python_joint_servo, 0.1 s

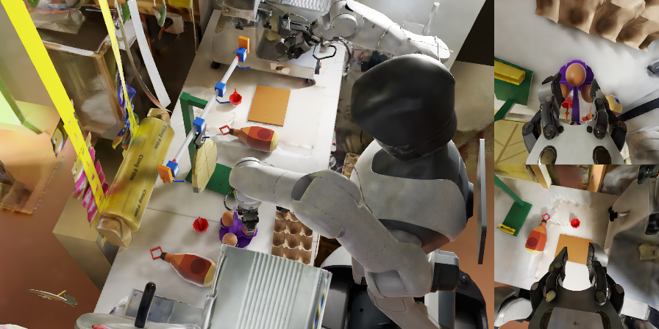R joints 33 11 -1 -110 4 -5 63, 432 -457 232, 74 19 -65, 25 -97 0, 37. L joints 120 89 -117 -99 64 -38 29, 388 100 73, -1 0 -100, -39 92 1, 51. Camera 239 700 1335, 14 -53 -84, -97 -26 1
right.servo_j([0.569, 0.200, -0.015, -1.917, 0.078, -0.089, 1.099])
right.gripper.move(0.037)
left.servo_j([2.092, 1.557, -2.045, -1.735, 1.113, -0.669, 0.501])
left.gripper.move(0.051)

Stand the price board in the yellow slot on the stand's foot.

right.gripper.move(0.038)
left.servo_j([2.023, 1.539, -2.055, -1.733, 1.142, -0.705, 0.573])
left.gripper.move(0.052)
